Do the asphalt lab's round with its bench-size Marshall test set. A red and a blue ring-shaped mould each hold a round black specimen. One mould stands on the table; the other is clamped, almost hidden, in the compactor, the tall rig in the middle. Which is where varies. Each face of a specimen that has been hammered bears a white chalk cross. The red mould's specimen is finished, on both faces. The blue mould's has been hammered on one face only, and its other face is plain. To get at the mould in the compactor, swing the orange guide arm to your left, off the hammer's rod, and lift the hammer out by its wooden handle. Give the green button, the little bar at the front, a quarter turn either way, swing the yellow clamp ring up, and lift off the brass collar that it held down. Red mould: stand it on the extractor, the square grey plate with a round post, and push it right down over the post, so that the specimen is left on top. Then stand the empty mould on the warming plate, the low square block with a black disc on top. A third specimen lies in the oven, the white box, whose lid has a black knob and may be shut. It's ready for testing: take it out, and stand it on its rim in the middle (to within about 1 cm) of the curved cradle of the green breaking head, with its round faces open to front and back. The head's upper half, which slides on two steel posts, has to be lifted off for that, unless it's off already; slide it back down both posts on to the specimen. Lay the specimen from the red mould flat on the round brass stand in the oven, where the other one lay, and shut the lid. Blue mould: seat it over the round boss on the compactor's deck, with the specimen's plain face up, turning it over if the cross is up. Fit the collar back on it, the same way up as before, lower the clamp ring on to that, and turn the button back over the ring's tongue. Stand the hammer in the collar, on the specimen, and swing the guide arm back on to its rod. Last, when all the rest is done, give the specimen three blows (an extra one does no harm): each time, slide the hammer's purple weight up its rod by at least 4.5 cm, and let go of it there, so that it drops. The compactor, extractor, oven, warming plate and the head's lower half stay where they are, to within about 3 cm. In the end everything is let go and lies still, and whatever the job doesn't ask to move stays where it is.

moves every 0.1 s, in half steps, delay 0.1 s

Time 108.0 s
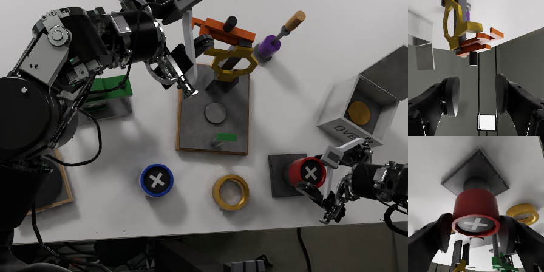C572 R592658266465589527441501419062e645600216 L528613311574547549445500584045e466602243

R500510500500498500490
R498508498
R498504498
R500504498
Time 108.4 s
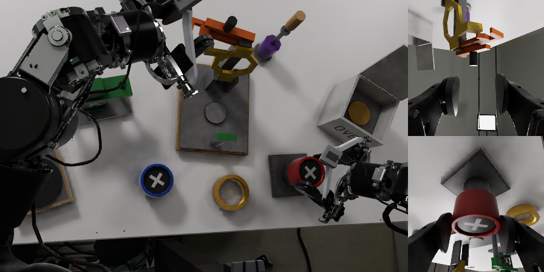C572 R592658266464589527442501418062e644601217 L528613311574547549445500584045e466602243

R500504500
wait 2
R500504498
R500504498
hold
R498518504
R496532506504500502490
R496542502
R498542500
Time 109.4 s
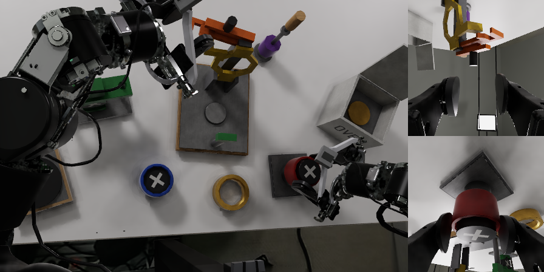C572 R592664266464589528442502418062e643603216 L528613311574547549445500584045e466602243

R496532498498502500490
R496524496496500500490
R498512498
hold
